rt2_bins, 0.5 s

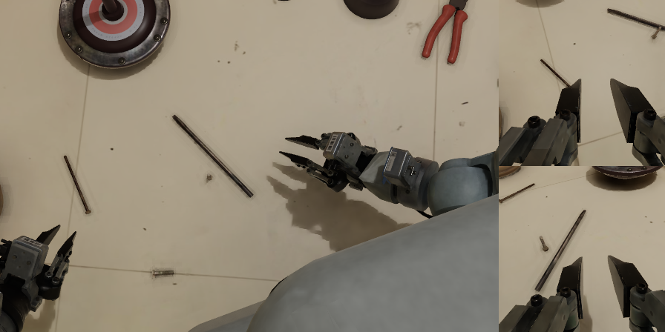R 290 -76 106, 59 63 -51, 73 -69 0, 24. L 269 292 182, 52 -45 -73, -65 -76 0, 25. Camera 108 58 1191, 16 -6 -99, -35 -94 0

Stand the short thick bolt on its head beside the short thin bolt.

0 132 80 144 126 130 107 194 116 114 114 144 144 97 194
